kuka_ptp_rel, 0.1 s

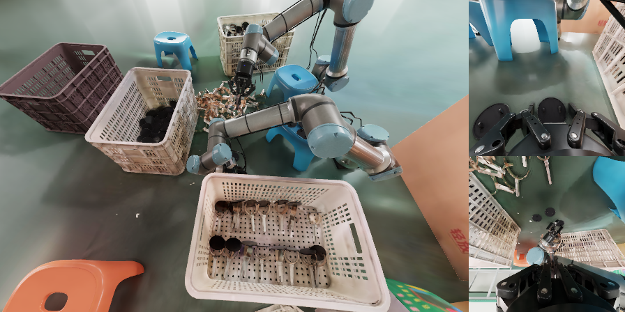R joints 102 -70 95 -152 -46 -42, 618 151 314, 28 77 -58, -94 34 0, 9. L joints 87 -34 55 -67 -99 -9, 607 370 9, -70 -12 -70, -17 99 0, 78. Camera 679 757 837, -4 -52 -85, -100 7 0

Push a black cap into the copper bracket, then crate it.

R: GRIP(0.2)
L: PTP_REL {A1 0.00, A2 0.01, A3 -0.05, A4 0.05, A5 -0.04, A6 0.00}
L: GRIP(48.3)
